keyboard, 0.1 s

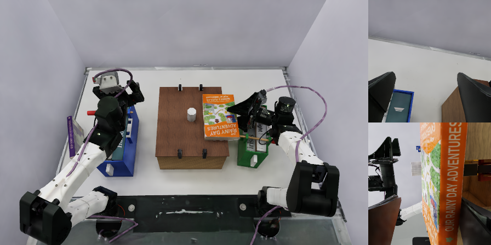R 185 723 467, -86 17 48, 18 98 -2, 72. L -214 634 532, -6 -1 100, 98 -21 6, 86. Camera 944, 0 86 51, 100 0 0

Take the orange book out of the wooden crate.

R> x15
